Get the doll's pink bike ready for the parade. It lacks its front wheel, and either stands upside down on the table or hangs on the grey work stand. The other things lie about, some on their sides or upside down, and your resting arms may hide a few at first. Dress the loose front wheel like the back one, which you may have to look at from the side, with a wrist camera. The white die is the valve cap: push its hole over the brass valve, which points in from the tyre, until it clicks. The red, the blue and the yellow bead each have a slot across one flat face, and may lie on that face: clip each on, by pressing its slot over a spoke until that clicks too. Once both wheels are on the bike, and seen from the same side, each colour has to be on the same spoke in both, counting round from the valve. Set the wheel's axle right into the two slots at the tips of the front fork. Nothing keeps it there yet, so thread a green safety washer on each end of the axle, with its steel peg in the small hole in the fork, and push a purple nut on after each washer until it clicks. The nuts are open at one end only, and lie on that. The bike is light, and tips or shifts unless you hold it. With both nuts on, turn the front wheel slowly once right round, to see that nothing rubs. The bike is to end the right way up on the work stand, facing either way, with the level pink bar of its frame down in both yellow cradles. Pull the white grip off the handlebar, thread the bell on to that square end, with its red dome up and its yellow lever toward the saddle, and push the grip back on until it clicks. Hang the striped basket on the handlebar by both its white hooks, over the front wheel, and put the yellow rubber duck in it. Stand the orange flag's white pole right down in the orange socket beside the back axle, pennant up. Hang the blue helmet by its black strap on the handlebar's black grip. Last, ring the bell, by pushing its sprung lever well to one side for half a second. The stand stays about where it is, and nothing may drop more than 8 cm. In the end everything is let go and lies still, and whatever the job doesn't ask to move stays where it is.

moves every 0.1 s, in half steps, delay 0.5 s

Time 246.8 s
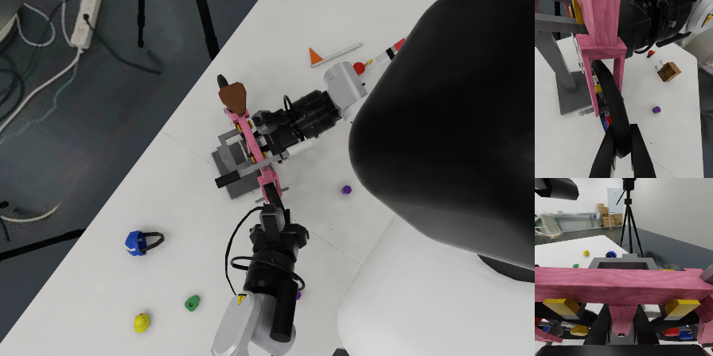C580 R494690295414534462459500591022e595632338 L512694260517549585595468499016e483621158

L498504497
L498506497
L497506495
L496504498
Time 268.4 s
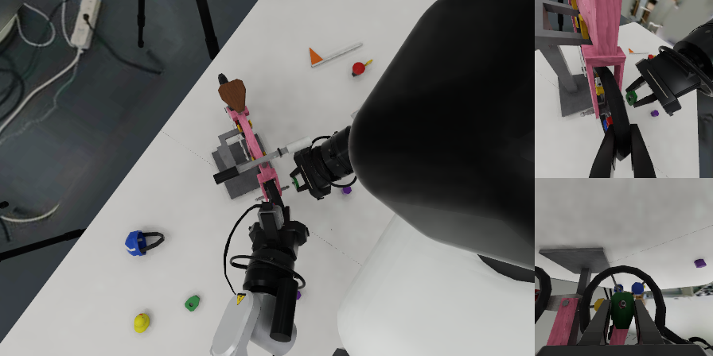C580 R520702277436570469540495408029e610637328 L512691261516548586594467501016e483620158

R480500492e504520471
R483500492e505520468
R480500492
R477500491
R480498492
R483498492e499516474
R487498494e504516471
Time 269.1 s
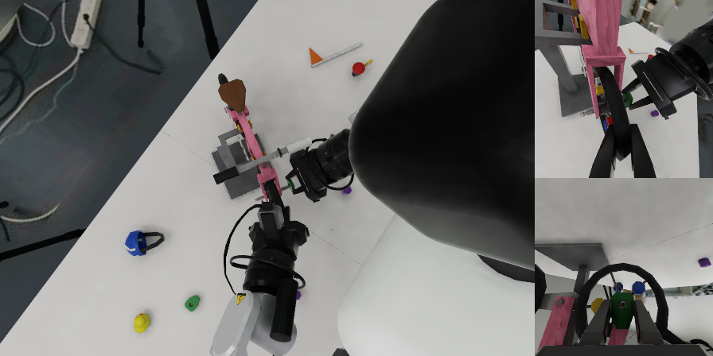C580 R517703275434568468541497409029e610639325 L512691261516548586594467501016e482620158

R488498496
R493500497
R496498498
R496498498
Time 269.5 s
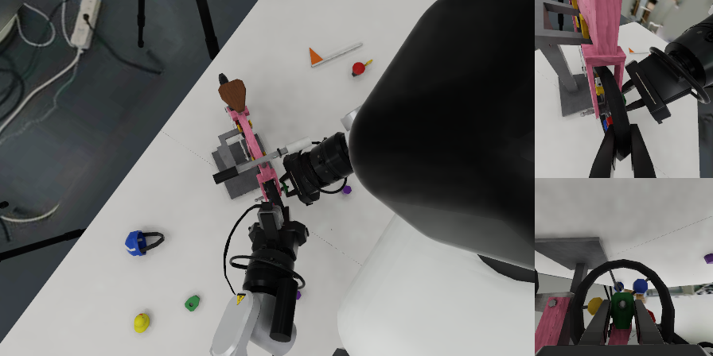C580 R514703274434568469540497409029e608641322 L512691261516548586594467501016e482620158

R496498498
R496498498
hold
hold
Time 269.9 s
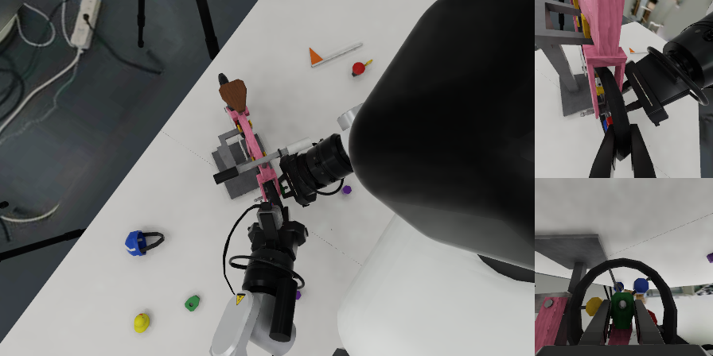C580 R512703273434569469540497408029e608643319 L511691261516549586594467501016e482620158

hold
R500496500
R503496501
R503496501
R503496501e512504485
R501496502e512504485
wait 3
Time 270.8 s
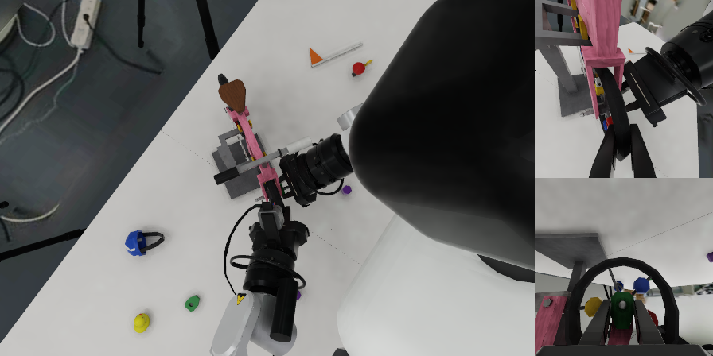C580 R512702273434568469540497408029e608643318 L512691261516548586594466501016e482620158

hold
hold
hold
R497500499
